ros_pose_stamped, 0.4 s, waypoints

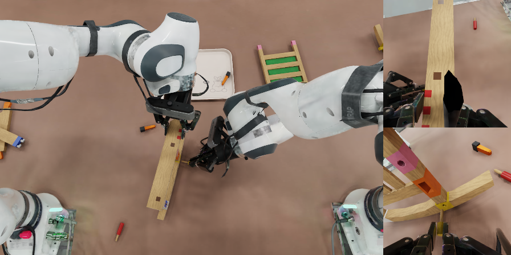R 166 20 31, -15 77 -62, 88 -18 -44, 11. L 218 75 186, -48 11 -87, 24 97 -1, 44. Camera -82 7 1034, 35 2 -94, -1 -100 -2
right_pose: {position: {x: 0.1659, y: 0.0196, z: 0.0309}, orientation: {x: -0.750, y: -0.498, z: -0.168, w: 0.402}}
right_gripper: {position: 0.0110}
left_pose: {position: {x: 0.2184, y: 0.0750, z: 0.1859}, orientation: {x: -0.116, y: -0.960, z: -0.028, w: 0.255}}
left_gripper: {position: 0.0435}

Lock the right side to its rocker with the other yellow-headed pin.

right_pose: {position: {x: 0.1699, y: 0.0184, z: 0.0330}, orientation: {x: -0.751, y: -0.497, z: -0.171, w: 0.401}}
right_gripper: {position: 0.0000}
left_pose: {position: {x: 0.2185, y: 0.0750, z: 0.1859}, orientation: {x: -0.116, y: -0.959, z: -0.028, w: 0.255}}
left_gripper: {position: 0.0038}
